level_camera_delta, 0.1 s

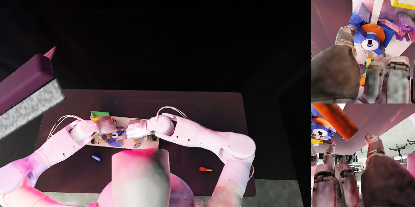R -137 1046 263, -40 91 -12, 87 34 -35, 67, tips -60 -50 201, -58 -130 203, -28 -74 101, -8 -76 93, 11 -84 84. L -230 1122 320, 0 100 0, 67 0 74, 72, tips -57 55 198, -58 143 197, -28 79 96, -7 80 91, 12 87 82. Camera 1201, 0 91 41, 100 0 0

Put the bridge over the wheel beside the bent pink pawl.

R500500500500500500503t500499500i500500500r500500500 L501499502500510500457t500500500i500500500r500500500
